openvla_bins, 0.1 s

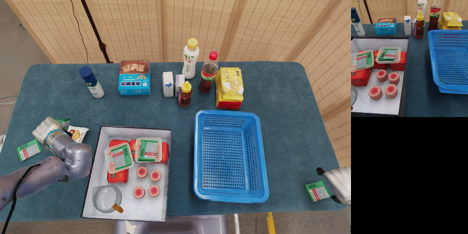R 520 235 697, -2 43 90, -31 -86 40, 69, tips -22 81 126, -36 138 136, -34 80 85, -48 80 71, -62 79 58. L -413 61 774, 13 22 97, -81 -53 23, 5, tips -9 95 107, 8 108 136, 19 78 94, 34 77 79, 51 79 68. Camera 831, 2 -42 -91

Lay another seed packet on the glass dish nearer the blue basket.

139 133 133 129 131 131 186 128 128 128 128 128 128 128 128 128 128 128 128 128 128 128 128 128 128 128 128 128 1 128 128 128 128 128 128 128 128 128 128 128 128 128 128 128
